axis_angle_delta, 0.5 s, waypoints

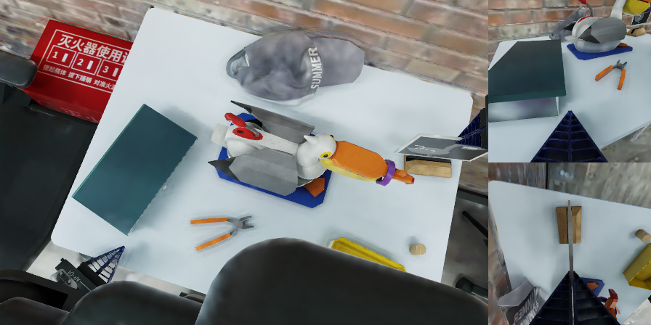R 465 -277 163, -2 16 -99, -98 -19 -1, 4. L 96 281 44, 89 -37 -26, -38 -92 0, 0. Camera 128 35 872, 25 8 -97, 29 -96 0

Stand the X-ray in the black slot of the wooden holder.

right position: 0.0 -0.4 -0.8; rotation: -0.94 0.33 -0.10 1.1; gripper: 0.0
left position: 0.0 0.0 0.0
